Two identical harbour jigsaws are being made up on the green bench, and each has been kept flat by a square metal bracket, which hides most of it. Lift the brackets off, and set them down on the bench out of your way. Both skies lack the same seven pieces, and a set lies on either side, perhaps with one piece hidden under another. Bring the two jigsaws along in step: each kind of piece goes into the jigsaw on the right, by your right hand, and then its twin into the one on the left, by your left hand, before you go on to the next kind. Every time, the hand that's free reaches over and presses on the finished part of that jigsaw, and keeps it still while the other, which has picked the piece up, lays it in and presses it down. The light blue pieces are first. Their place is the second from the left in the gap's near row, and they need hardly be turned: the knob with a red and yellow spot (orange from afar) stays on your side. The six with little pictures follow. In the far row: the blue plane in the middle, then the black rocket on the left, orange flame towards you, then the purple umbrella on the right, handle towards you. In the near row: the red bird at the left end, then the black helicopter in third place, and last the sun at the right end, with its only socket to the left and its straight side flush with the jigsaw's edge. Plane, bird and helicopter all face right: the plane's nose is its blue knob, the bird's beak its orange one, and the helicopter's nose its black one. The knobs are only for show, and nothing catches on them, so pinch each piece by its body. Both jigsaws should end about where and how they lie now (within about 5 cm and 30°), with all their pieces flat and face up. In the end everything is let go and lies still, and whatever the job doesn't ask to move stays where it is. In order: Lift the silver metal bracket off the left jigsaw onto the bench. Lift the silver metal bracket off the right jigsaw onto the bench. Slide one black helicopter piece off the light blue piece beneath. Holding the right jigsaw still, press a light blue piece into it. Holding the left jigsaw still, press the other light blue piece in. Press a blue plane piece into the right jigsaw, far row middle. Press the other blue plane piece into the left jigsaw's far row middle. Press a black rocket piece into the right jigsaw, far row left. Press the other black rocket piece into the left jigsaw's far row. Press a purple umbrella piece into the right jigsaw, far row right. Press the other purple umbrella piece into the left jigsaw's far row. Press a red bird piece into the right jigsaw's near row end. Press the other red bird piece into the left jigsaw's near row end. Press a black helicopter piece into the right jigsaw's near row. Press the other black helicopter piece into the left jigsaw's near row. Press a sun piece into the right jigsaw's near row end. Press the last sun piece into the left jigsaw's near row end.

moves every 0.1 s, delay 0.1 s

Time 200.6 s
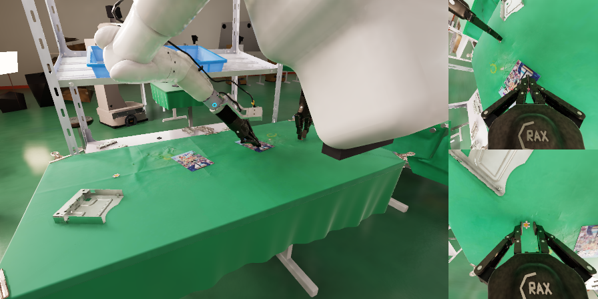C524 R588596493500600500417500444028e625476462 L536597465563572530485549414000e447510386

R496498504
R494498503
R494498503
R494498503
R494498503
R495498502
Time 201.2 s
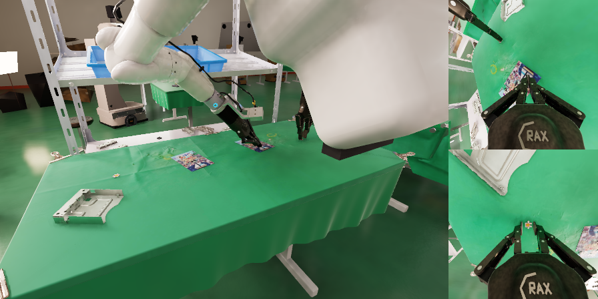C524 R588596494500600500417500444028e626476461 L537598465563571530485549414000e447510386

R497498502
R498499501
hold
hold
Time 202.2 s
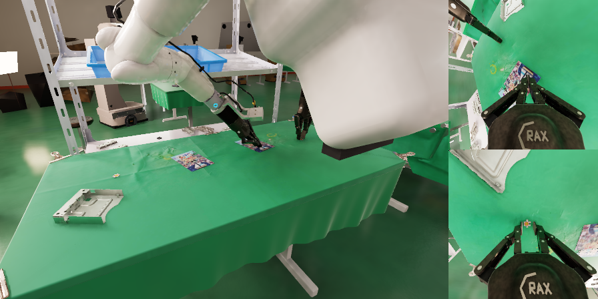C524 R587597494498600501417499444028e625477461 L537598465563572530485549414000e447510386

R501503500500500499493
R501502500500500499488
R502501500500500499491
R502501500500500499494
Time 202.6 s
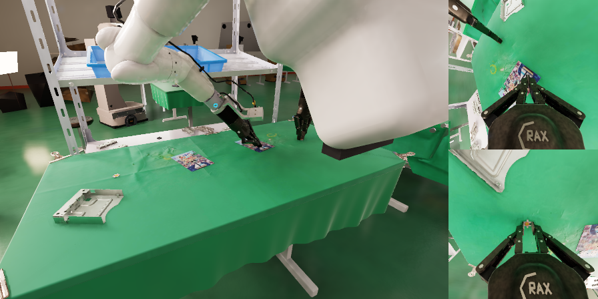C524 R587598494499600501417499444019e625477462 L537598465563572530485549414000e447510386

hold
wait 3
R494491500500500500492 L500501500
R487482500500499500492 L500503500
R473481500500498501493 L500503500
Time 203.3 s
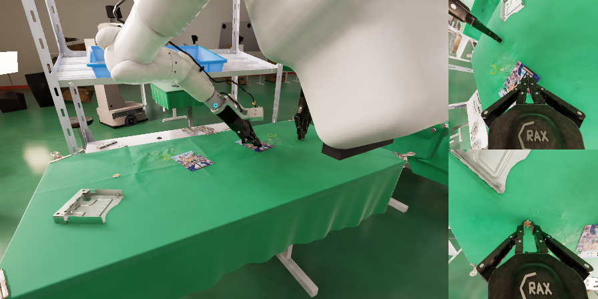C524 R586596494500600501417500444017e623477462 L537598465563572530485549414000e447510386

R465485499 L500503500
R461493498500498501490 L500502501
R461499499500497500490 L501501501
R462503499500497500490 L501501501
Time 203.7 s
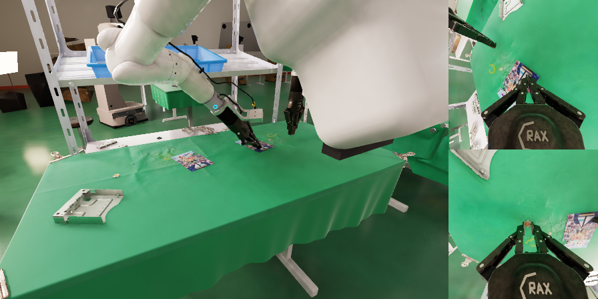C524 R573592494499600501418500443017e615475466 L537599465563572529485549414000e448510386

R462503499500497500490
R462503499
R462503499500497501490e467497506
R462503499500497501490e467496504
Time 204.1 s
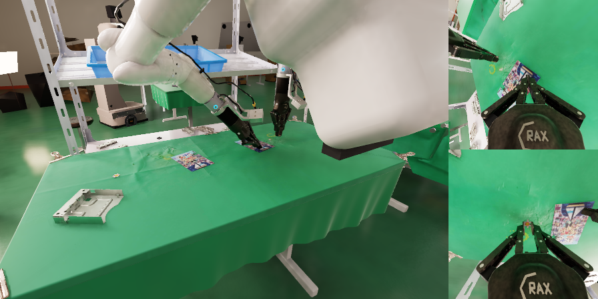C524 R559593494500600501420500440017e603477469 L537599465563572529485549414000e448511386

R462502499501498500490
R462502498500498500490
R468502498500497501490
R475502498
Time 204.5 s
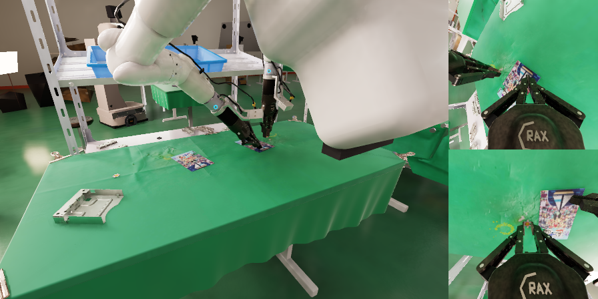C524 R545595494500600501421500438017e590476470 L537599465563572530485549414000e448511386

R485501499
R487501499
R487501499
R486501498
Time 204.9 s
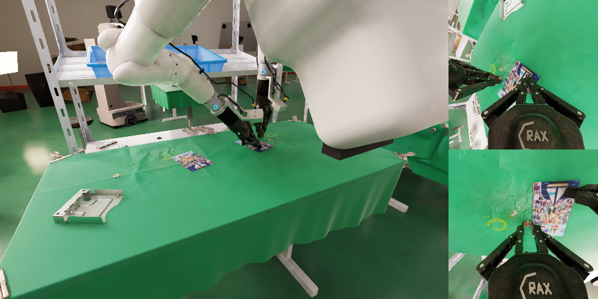C524 R540595494499600501422500438017e584477470 L537599465563572530485549414000e448511386

R488501498
R490501498500499500490
R490501497
R493501498
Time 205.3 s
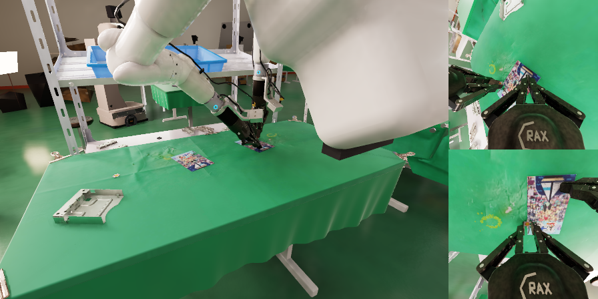C524 R536596493499600501422500437017e580478469 L537599465563571530485549414000e448511386

R495502499 Le497495501
R495502500 Le497495501
R495502499 L498501499
R497502499 L499501499
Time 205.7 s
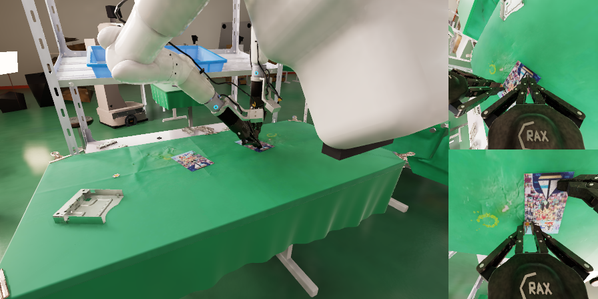C524 R534596493499600501422500437017e578478469 L537599465563571530485549414000e448510387

R498501499
Re498495500
hold
R498499501
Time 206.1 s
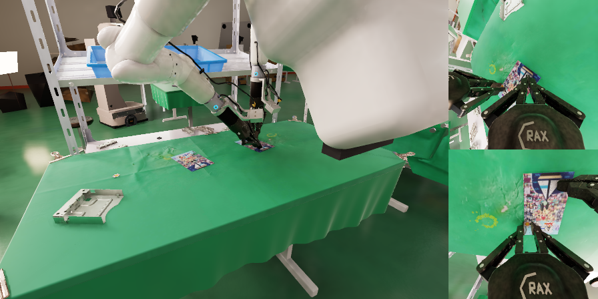C524 R534597493500600501423501437017e577478469 L537599465563571530485549414000e447510387

R498499500
hold
hold
hold
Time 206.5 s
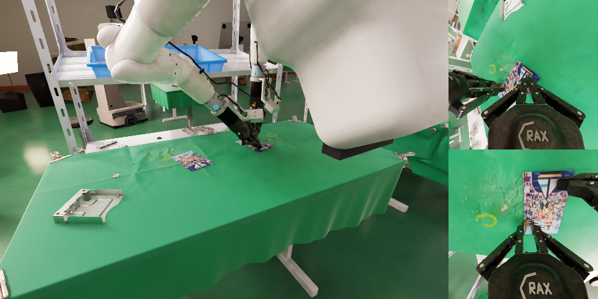C524 R533597493499600501422500437017e577477469 L537599465563571530485549414000e447510387

hold
hold
hold
hold
R500500500500500500514
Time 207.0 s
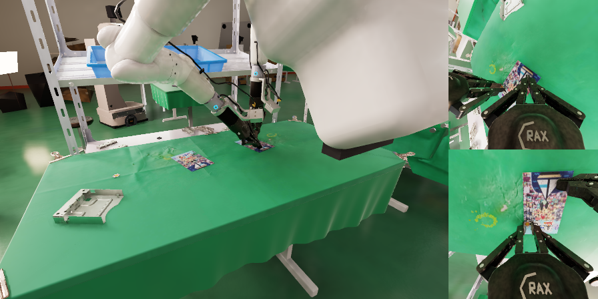C524 R533597493499600501423500437017e577477469 L537599465563571530485549414000e447510387

R500500500500500500506
R500501500
hold
R500502500500500500476
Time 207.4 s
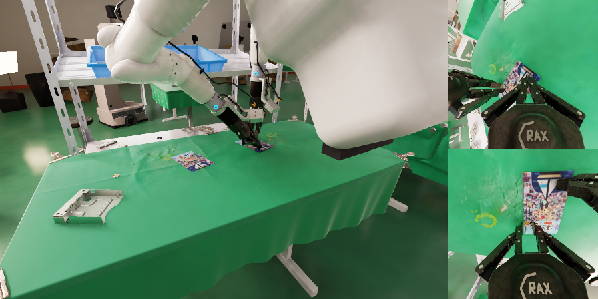C524 R533597493499600501423500437023e577477469 L537599465563571530485549414000e447510387

R500502500499500500477
R501503500499500500487
R500503499
R499503498
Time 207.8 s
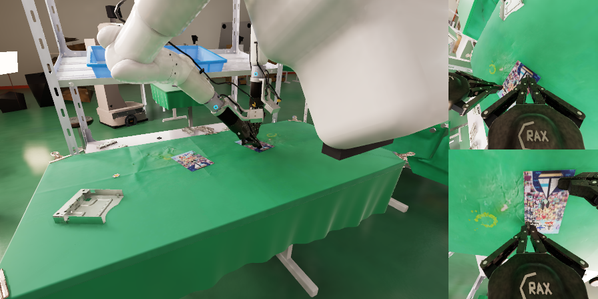C524 R533597493499600501423500437000e577477468 L537599465563571530485549414000e447509387

R499503499 L500501499
R499502499 L500501499
R499502499 L500501500
R499501499
L500500500
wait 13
R499493499 L500493500
R499486499 L500485500
R495483495500502501500 L489478496503503502500
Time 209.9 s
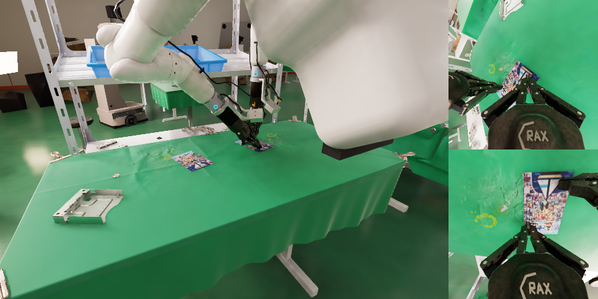C524 R533596493499600501423500437000e577477469 L537599464563572529485548413000e446508387

R492486490499504502500 L479472496505504504500
R491490489499503503500 L475476497504503504500
R492490490499504503500 L475475497503503504500
R491489490498504503500 L475473494502504503500
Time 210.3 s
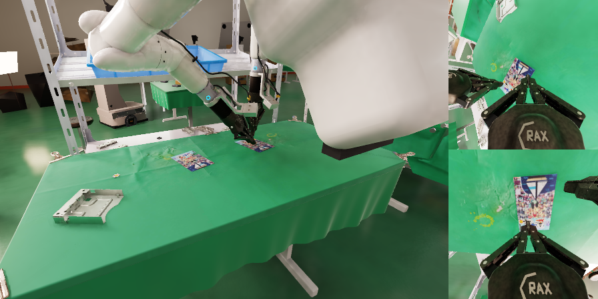C524 R530591489496600500420497440000e579474469 L528592460560575528478549416000e440502384

R489488489498504503500 L474470495503504503500
R494492493499503502500 L484478500503502502500
R493494491499503502500 L484481499503503502530
R491493489498505503500 L478481494503506503530
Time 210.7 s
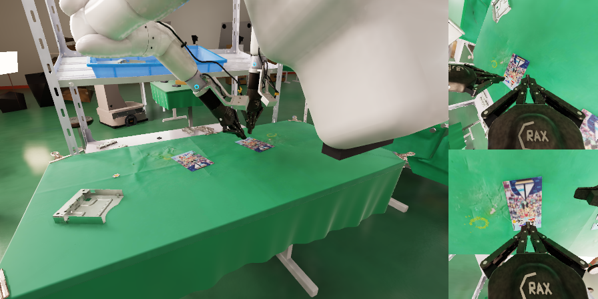C524 R527588485493600498417493445000e581473470 L519586456557578526471549418003e435495381

R486493486497506505500 L471485493503506505524
R487495486497508505500 L471491493504506506507
R487499485496508505500 L472495492504507506500
R487502484496507505500 L471498491504508507500
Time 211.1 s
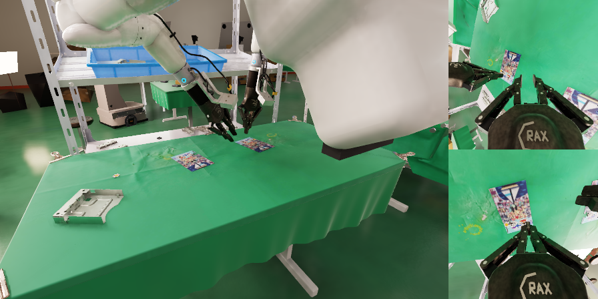C524 R522586480486599495413485454000e584473470 L507584451553582523458548423029e432490378

R487503485496508505500 L471498492504508507500
R487502484495508505500 L471499492504508507500
R488502485495508505500 L470499492504507507500
R488502485495508505500 L470500491504507507500e495498489
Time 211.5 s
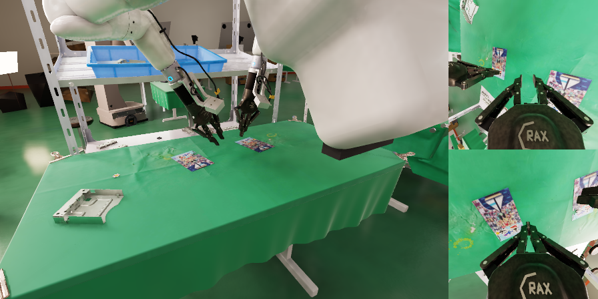C524 R516587474478597491409476465000e588475470 L494585446546586520445546430029e429487375

R487502484495508505500 L471500491504508507500e495498489
R487502485495508505500 L472500491504508506500
R487503485495507504500 L472499491503508506500
R488503485495507504500 L470499492503508507500
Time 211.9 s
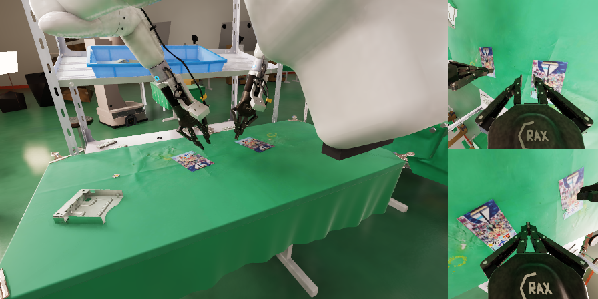C524 R511588468470595487408468477000e592479470 L481587440539590518432542439029e427486370

R487502484494507505500 L471499493503508507500
R488502484494508504500 L471500492503508507500
R487502485494508504500 L470501492503508507500
R486502485495507504500 L470500492503509507500
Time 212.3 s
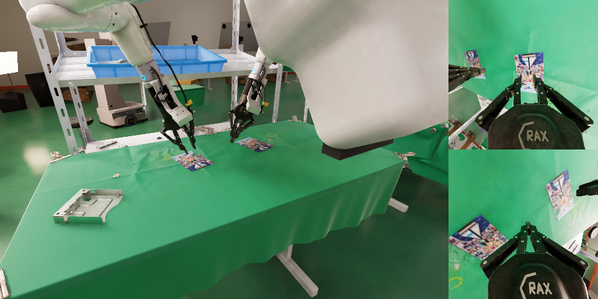C524 R506589462463591483408461490000e595483469 L468589435531594516421535449029e425484367

R488503485494508504500 L471500492502509507500
R487502485494507504500 L471500492502509507500
R488503486493507504500 L471500492502509506500
R487502485493507504500 L470501492501508506500
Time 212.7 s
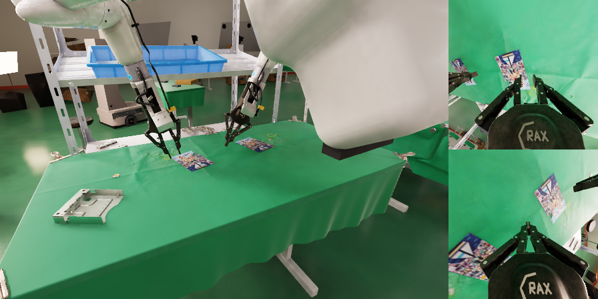C524 R501590455456587480410456503000e597487468 L455591429523596514412527461029e424482364

R488503485493507504500 L470501492501508506500
R487502484494507504500 L472501493501509506500
R487502484493507503500 L471501493501509506500
R487502485493506503500 L471501493501509506500
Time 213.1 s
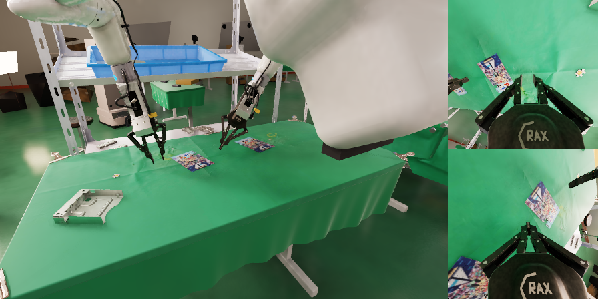C524 R495592449449583476414452517000e599492466 L442593423515598510405518473029e423481361

R486502485492507504500 L471501493501509506500
R487503485492507504500 L471501493500509506500
R488503485493507503500 L471501493500509506500
R488503486493506503500 L472501494500509505500
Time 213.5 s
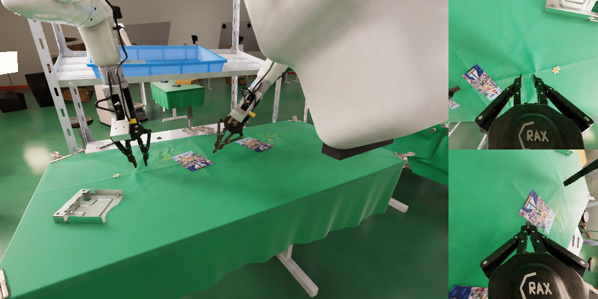C524 R490593443442577473419450530000e601497463 L429595418507599507401508486029e423480360

R492501491496503502500 L484499499501506503500
R494503493497503501500 L487499501501504503500
R492502493497502501500 L486500501501506503500
R493504489496502501500 L484501500501505503500
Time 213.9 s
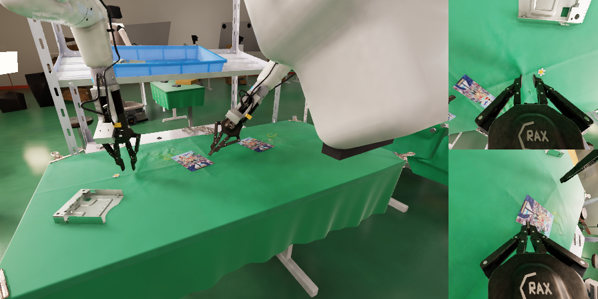C524 R487594439439574471422450537000e601501462 L420596414502600505400503495029e423480359

R494502494498502501500 L490499503501503501500e499493500
R496502495 L494500504501503501500e499494501
R497501496499500500500 L495499508502502501500
R498502495 L496499508502502500500
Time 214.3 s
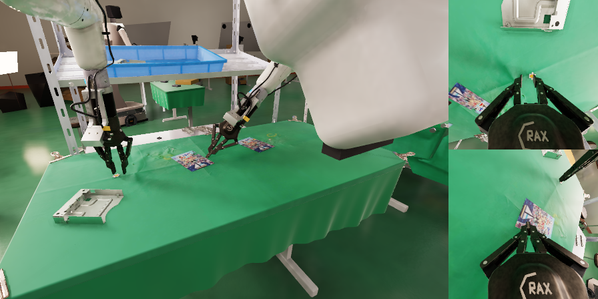C524 R485595437437572471423450540000e600503461 L415597411499600504400499499029e422479358

R498502497499501500500 L496500505
R497502497 L498501506502502500500
R498502496499500501500 L499501506
R498502496 L497501505
